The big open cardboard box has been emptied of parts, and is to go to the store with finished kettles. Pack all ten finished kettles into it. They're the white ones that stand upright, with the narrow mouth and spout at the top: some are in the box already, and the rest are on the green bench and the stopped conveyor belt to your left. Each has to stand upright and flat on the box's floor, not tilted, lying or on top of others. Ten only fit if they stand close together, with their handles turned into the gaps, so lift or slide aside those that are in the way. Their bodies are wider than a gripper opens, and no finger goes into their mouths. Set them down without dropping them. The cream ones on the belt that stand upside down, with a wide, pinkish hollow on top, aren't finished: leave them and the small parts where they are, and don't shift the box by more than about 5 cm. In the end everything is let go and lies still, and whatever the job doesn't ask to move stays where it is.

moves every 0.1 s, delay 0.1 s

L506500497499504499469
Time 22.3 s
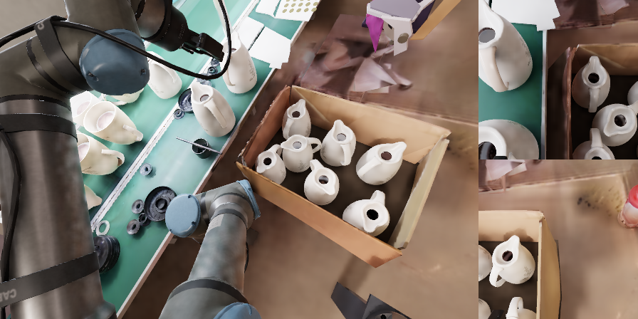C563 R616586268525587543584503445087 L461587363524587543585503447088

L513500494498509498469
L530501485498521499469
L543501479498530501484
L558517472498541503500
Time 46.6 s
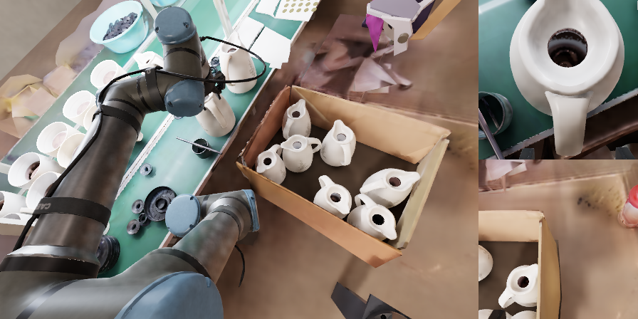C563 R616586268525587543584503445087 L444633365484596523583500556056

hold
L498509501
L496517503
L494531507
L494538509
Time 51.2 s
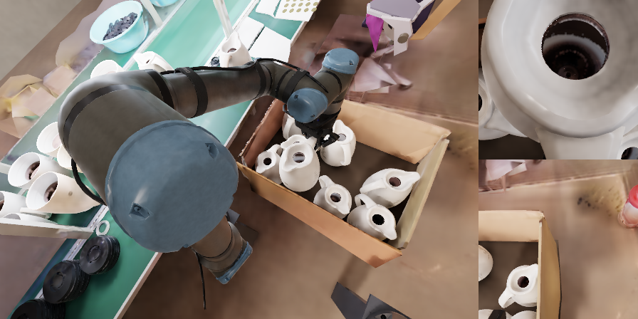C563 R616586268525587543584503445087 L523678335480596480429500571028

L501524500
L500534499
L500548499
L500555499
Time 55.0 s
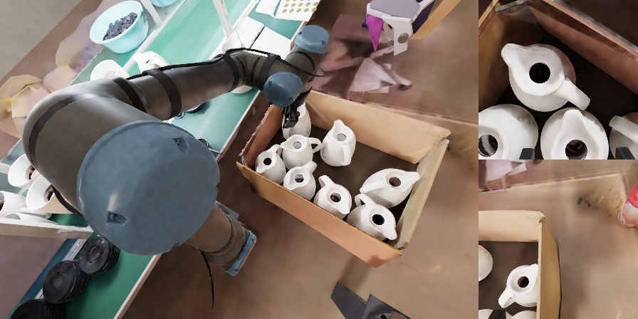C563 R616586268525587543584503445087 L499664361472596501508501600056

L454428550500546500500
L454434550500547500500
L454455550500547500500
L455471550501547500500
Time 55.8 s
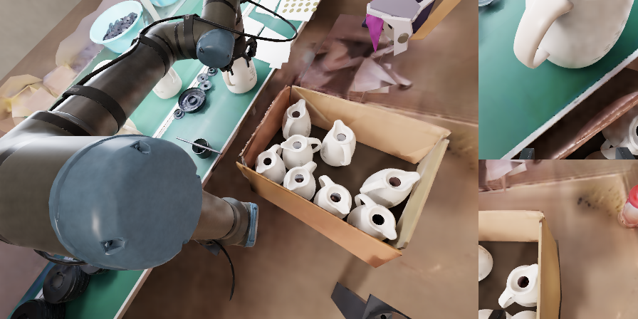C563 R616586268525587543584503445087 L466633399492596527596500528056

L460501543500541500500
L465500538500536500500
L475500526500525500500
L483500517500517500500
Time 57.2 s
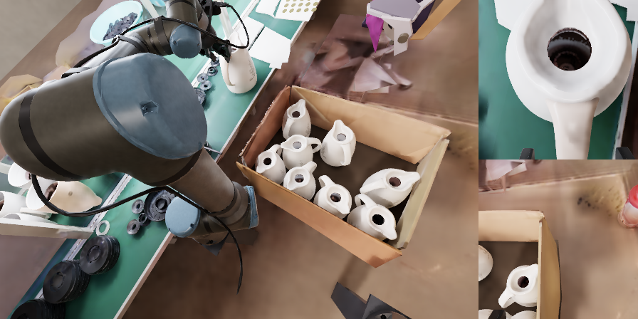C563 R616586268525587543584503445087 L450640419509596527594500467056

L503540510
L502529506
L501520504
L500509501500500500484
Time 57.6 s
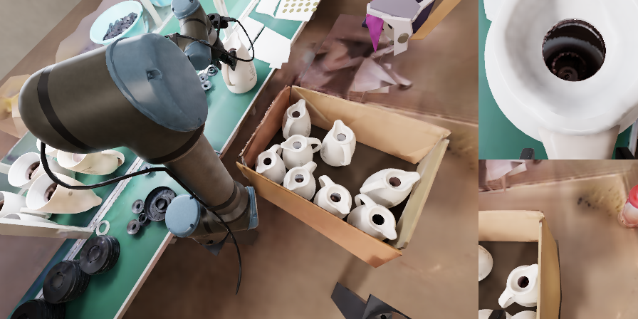C563 R616586268525587543584503445087 L451653423509596527594500467056

L500505500499500500484
L500501499499500500460
L500500499500500501460
L500500500500500501460
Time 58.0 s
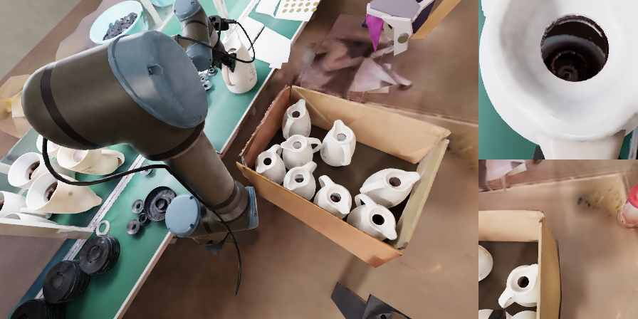C563 R616586268525587543584503445087 L452655423509596526594500467034

L500500500500500500473
L500500500500500500473
L500500500500500500473
hold
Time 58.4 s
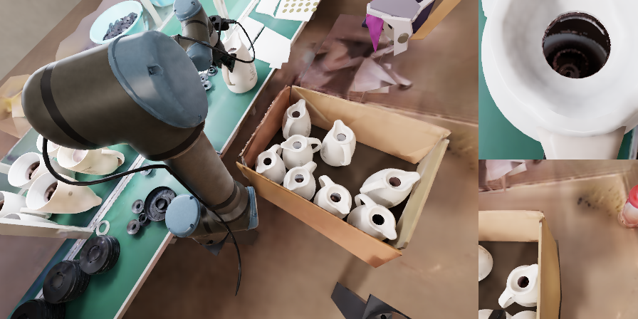C563 R616586268525587543584503445087 L452655423509596526594500467028

hold
hold
hold
L500490500
L500480500
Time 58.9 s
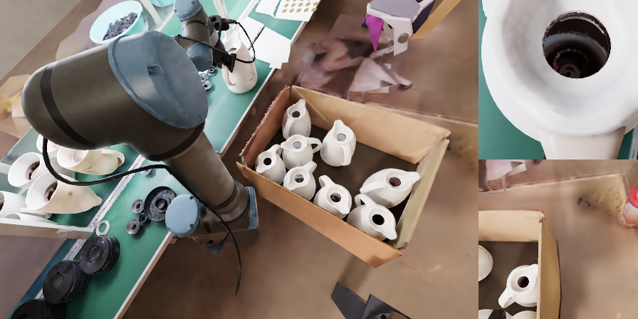C563 R616586268525587543584503445087 L451655423509596526594500467028

L505471495
L510471489
L525481471501503500490
L536491457501505500490
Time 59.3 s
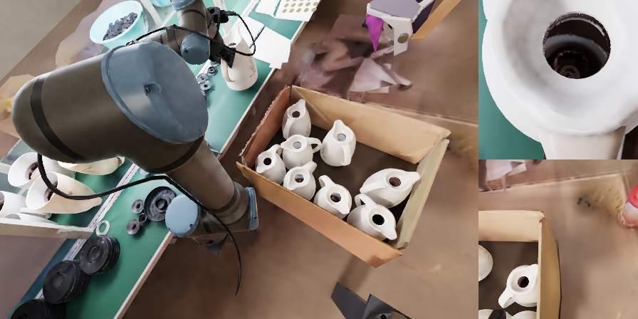C563 R616586268525587543584503445087 L454646419509596526594500467028

L548499445500506500490
L551498445501505500490
L555499445501505500490
L556499446501506500490
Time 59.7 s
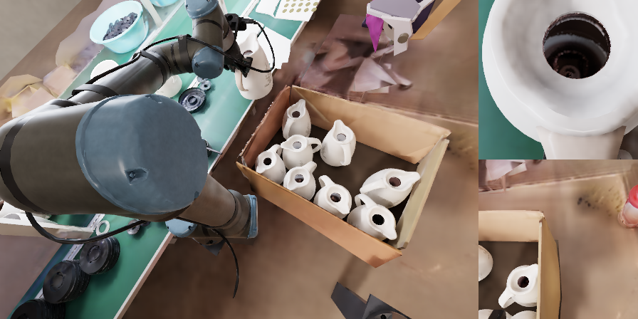C563 R616586268525587543584503445087 L471645400510596525592501460027

L557499449500506500490
L558498451500506500490
L559499453500506500490
L561499455500506500490
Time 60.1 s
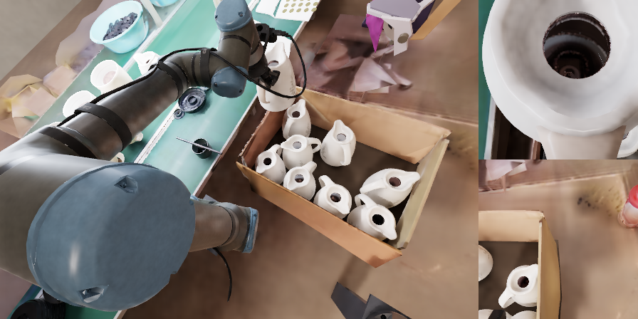C563 R616586268525587543584503445087 L492645381512596524589501454027

L562500457500506499490
L564500459501505499490
L565499463501505500490
L567498465501505500490
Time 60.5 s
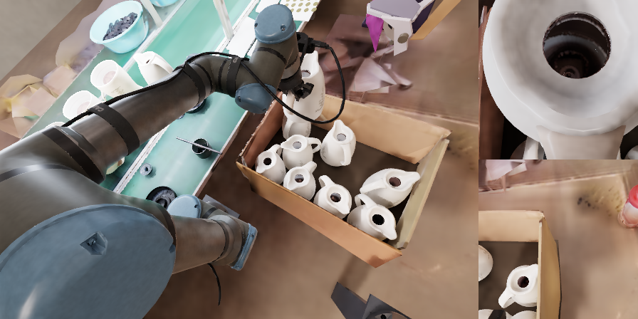C563 R616586268525587543584503445087 L515645364514596523585500447027

L568498468500506500490
L569499468500506500490
L571507471500506500490
L572515472500506500490
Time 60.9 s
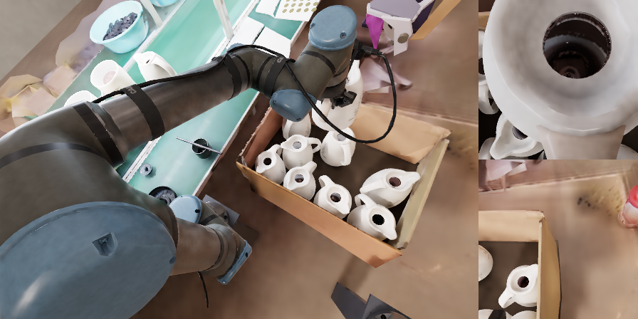C563 R616586268525587543584503445087 L540645352515596522581501441027

L574539476500506499490
L575557478501506499490
L574569480500505500490
L573565482500505500490
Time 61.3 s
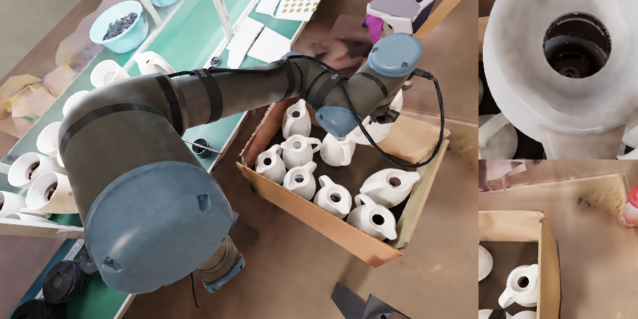C563 R616586268525587543584503445087 L566661342517596521576500435027

L556547488500504500490
L538532492
L517512499
L508505500
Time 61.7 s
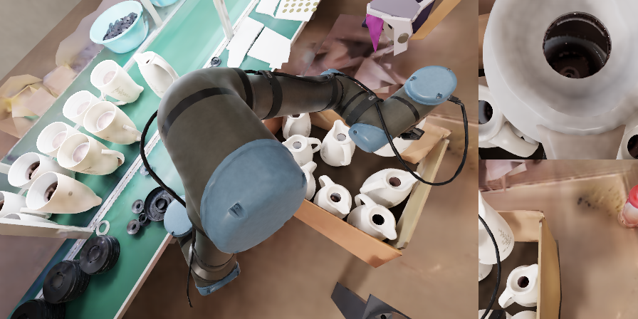C563 R616586268525587543584503445087 L585677338518596520573501432027

L501498501
L501498501
L501498501
L501498501
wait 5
L501504501501500499490
L502509501502500498490
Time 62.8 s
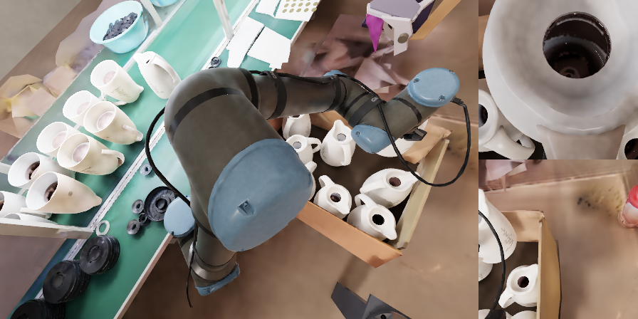C563 R616586268525587543584503445087 L586678338518596520573500432027

L501525500
L499538498
L498552498
L499558499
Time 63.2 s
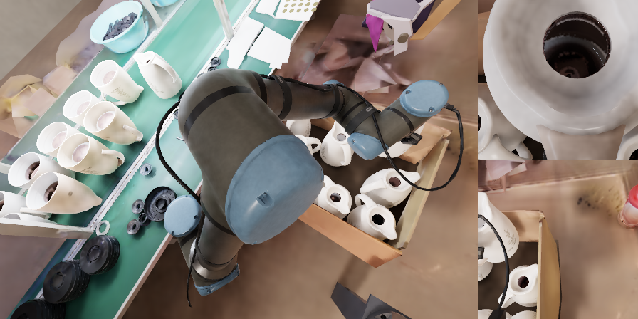C563 R616586268525587543584503445087 L587686338520595522573500432027

L499563499
L498563499
L498563498
L498563498
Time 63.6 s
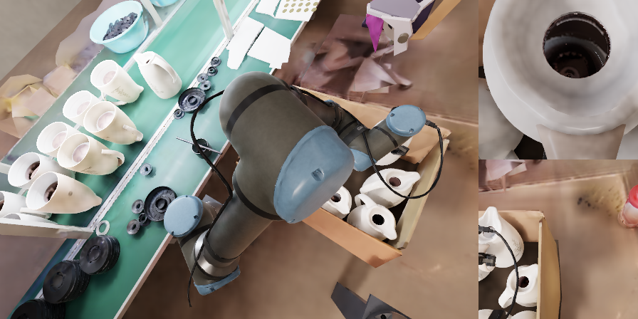C563 R616586268525587543584503445087 L587708338520595522573500432027

L498557499
L499552499
L499541499
L499535499
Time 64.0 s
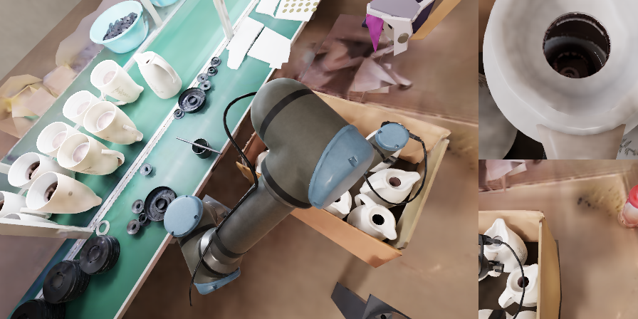C563 R616586268525587543584503445087 L587727338520596522573500432027

L499522499
L499516499
L499508499
L499505499
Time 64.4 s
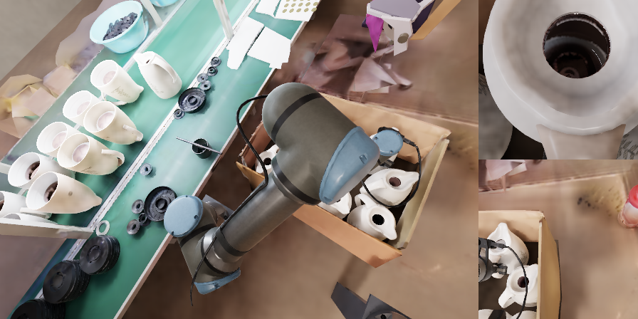C563 R616586268525587543584503445087 L587735338520596522573500432027

L499503499
L499502499
L499502499
hold
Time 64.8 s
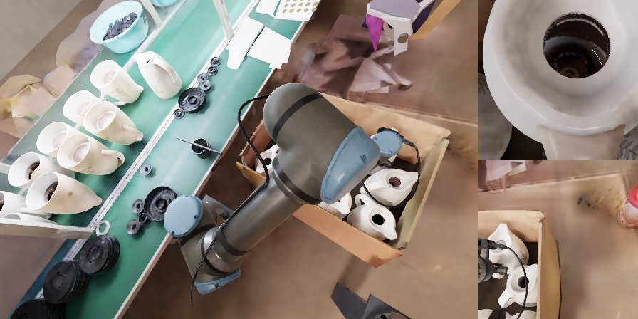C563 R616586268525587543584503445087 L587736338520596522573500432027

hold
L500502500500500500519
L500502500500500500519
L500502500500500500519
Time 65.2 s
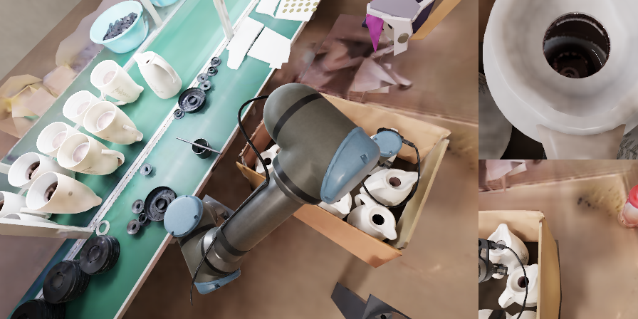C563 R616586268525587543584503445087 L587736338520596522573500432030

L500501500500500500513
L500492499
L500483499
L499460499
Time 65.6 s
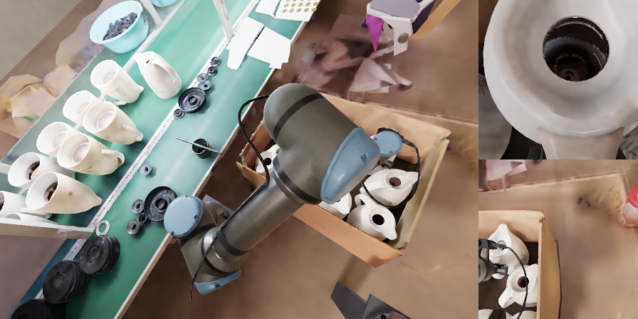C563 R616586268525587543584503445087 L587735338520595522573500432046

L499444500
L496439501500497500510
L493447501500493500510
L482469504500482501510
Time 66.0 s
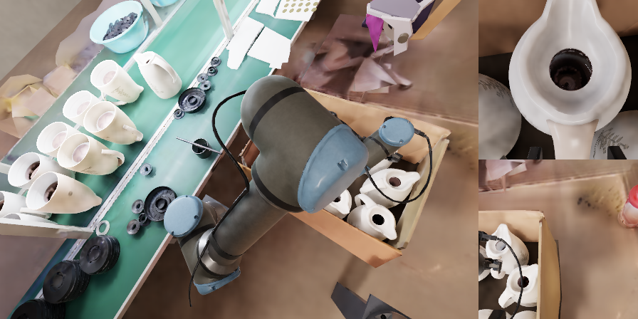C563 R616586268525587543584503445087 L586716338520596522575500433051

L474484505499473501500
L464497507499463501500
L459498509499458500500
L461503509500459500500
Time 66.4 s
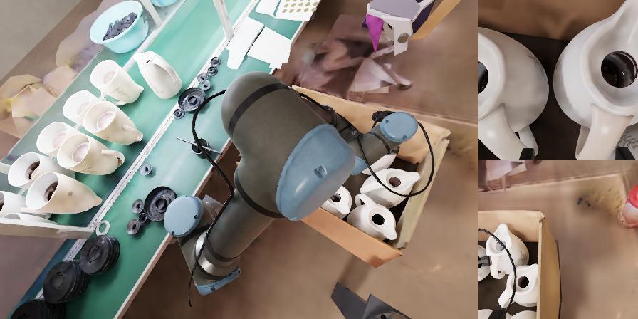C563 R616586268525587543584503445087 L577710340510596527593500464056

L465506507499463500500
L476512504499475500500
L483515503500483500500
L492512501500493500500
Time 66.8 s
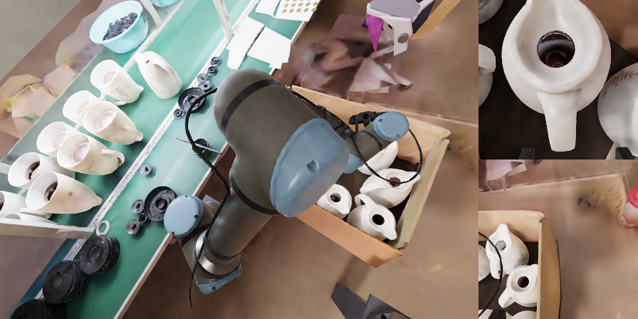C563 R616586268525587543584503445087 L565713343498596528600500505056

L495506501500497501500
hold
hold
hold
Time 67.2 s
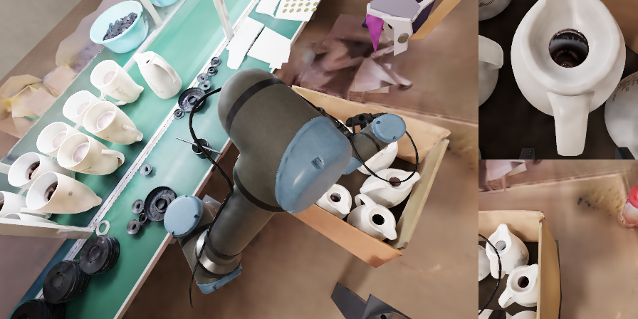C563 R616586268525587543584503445087 L564715343497596528600501510056

hold
L500509502
L499517504
L499530508
L499537511
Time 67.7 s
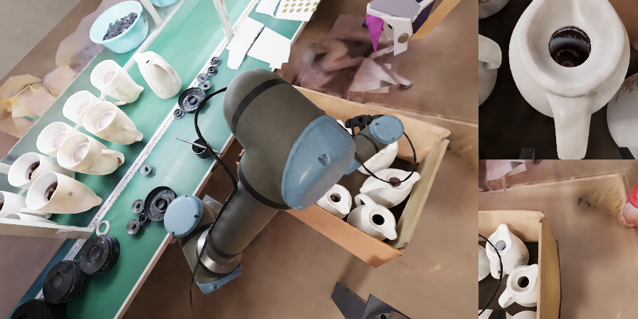C563 R616586268525587543584503445087 L564719344496596528600501510056

L499540512
L499538511
L500528508
L500519506
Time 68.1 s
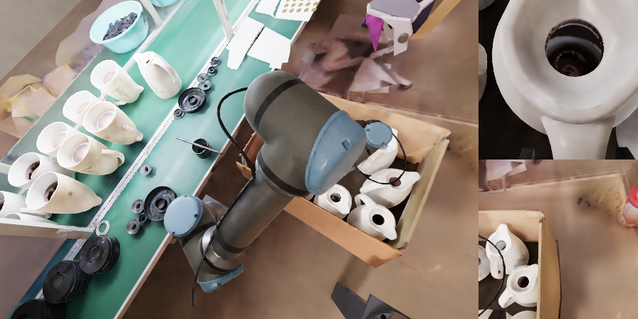C563 R616586268525587543584503445087 L563733348496596528600501510056

L500507503500500499484
L500503501500500499484
L500500500500500500460
L500500500500500500460
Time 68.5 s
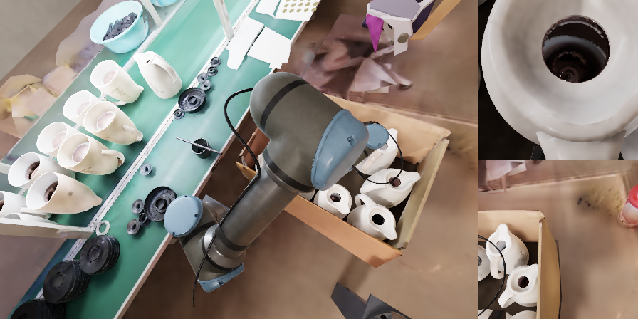C563 R616586268525587543584503445087 L563736349497596528600500510041

L500500500500500500461
L500500500500500500473
L500500500500500500473
L500500500500500500473
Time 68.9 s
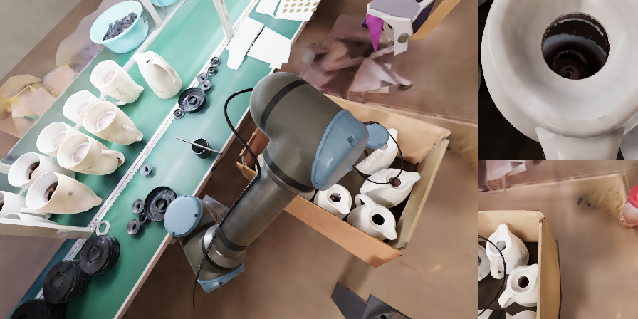C563 R616586268525587543584503445087 L563736349497596528600501510028

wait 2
L500492500
L500485500
L501484501
L502490502500499500490
L507496507500493500490
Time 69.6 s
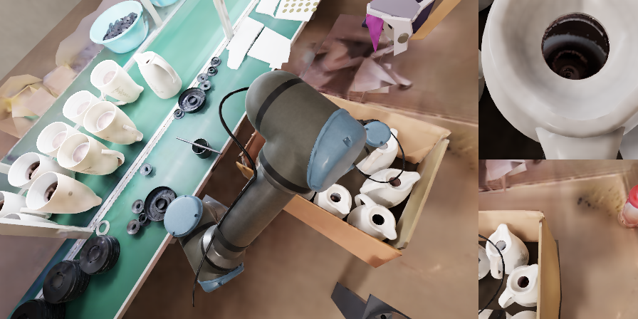C563 R616586268525587543584503445087 L563733349496596527600501510028

L513496513500487499490
L516497523501477499490
L515499529501471500490
L510500529501471500490
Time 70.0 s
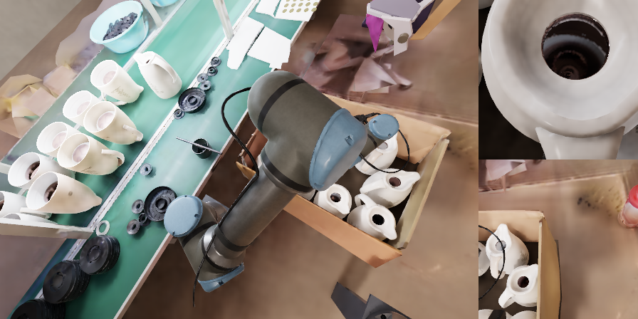C563 R616586268525587543584503445087 L567732354492596526596500529028

L505500524500475500490
L500505514500485500490
L501510508500493500490
L500512502
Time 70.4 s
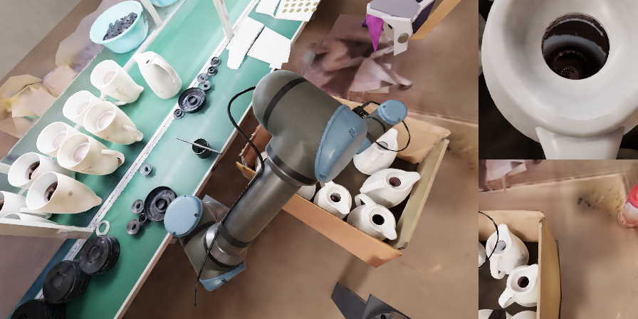C563 R616586268525587543584503445087 L569733362484596523584501554028

L501508502
L501503502
hold
hold
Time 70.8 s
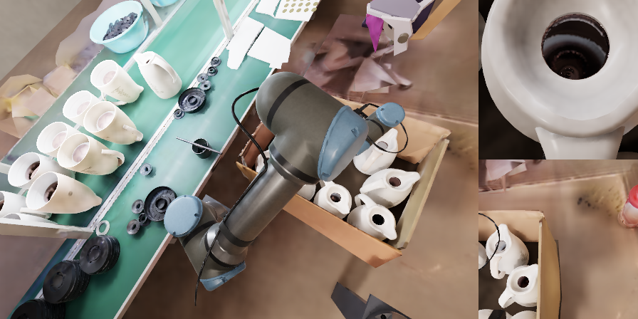C563 R616586268525587543584503445087 L569736362484596523584501555028

hold
hold
L501499501500500500519
L500500500500500500519
L500500500500500500519
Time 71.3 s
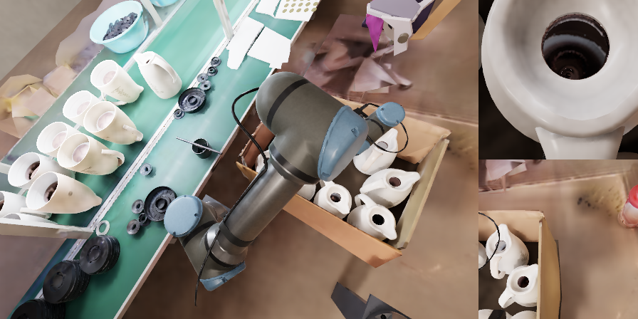C563 R616586268525587543584503445087 L569736362485596523584500555030

L499500500500500500513
L499490499
L499480499
L500454499500500500510
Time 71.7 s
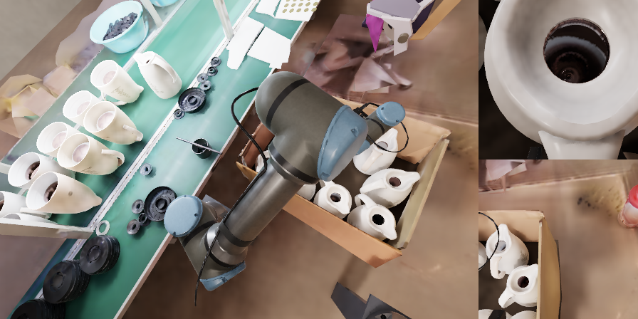C563 R616586268525587543584503445087 L569734362485596523584500555046

L500436500500500500510
L488420505500499500510
L475418510500498500500
L452417520500496500500
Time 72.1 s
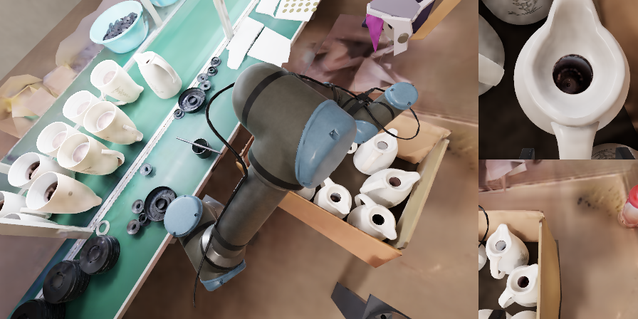C563 R616586268525587543584503445087 L567711363484596523583501555056

L437417526500494500500
L425417531500493500500
L425417531500493500500
L424417531500494500500
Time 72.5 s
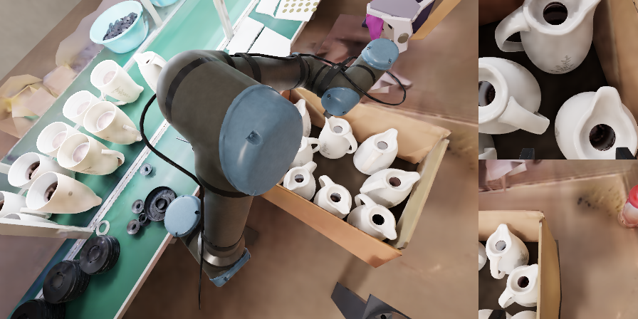C563 R616586268525587543584503445087 L544680373483596522579501561056

L424417530500494500500
L424418530500494500500
L425420530500493500500
L425434532500493499500
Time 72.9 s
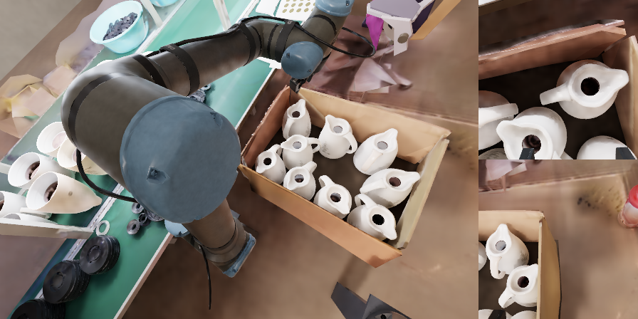C563 R616586268525587543584503445087 L516650385480596520574501567056

L425449532500494499500
L424475531500494500500
L425488531500494500500
L424499531500493500500
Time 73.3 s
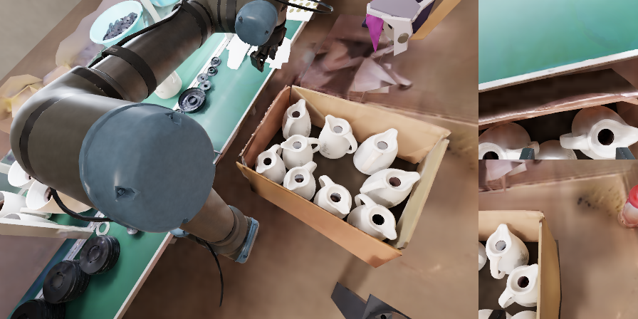C563 R616586268525587543584503445087 L488634397479596519568501573056

L425499531500494500500
L425500531500494500500
L425500531500494500500
L424501531500493499500
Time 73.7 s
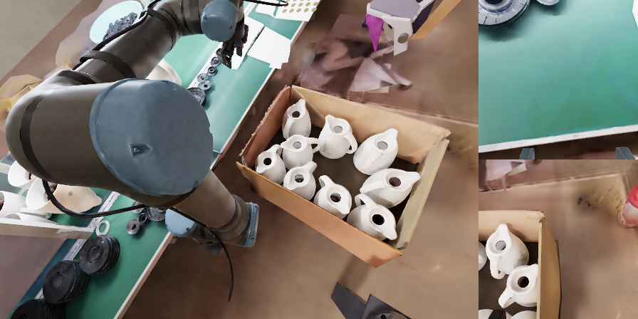C563 R616586268525587543584503445087 L460633409478596517562501578056

L425500532500493500500
L425500532500493500500
L425500532500494500500
L424500532500494500500
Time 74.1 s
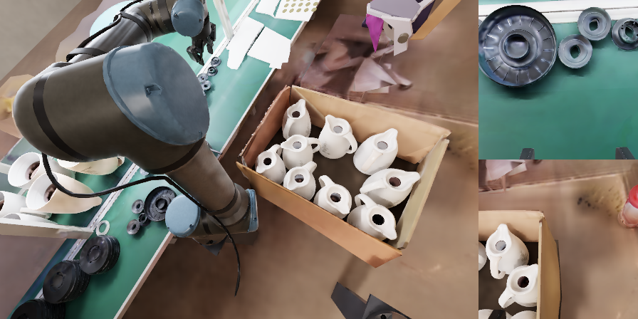C563 R616586268525587543584503445087 L432634421476596514555501584056

L425500532500494500500
L425500532500493500500
L425501532500494499500
L427501531500494499500
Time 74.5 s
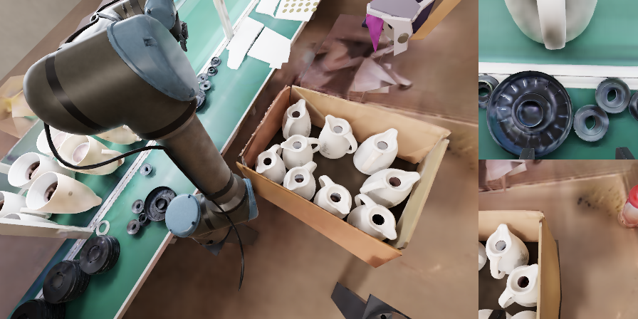C563 R616586268525587543584503445087 L404633433475596513548501588056

L429501530500494500500
L447500522500495500500
L463501515500497500500
L485500506
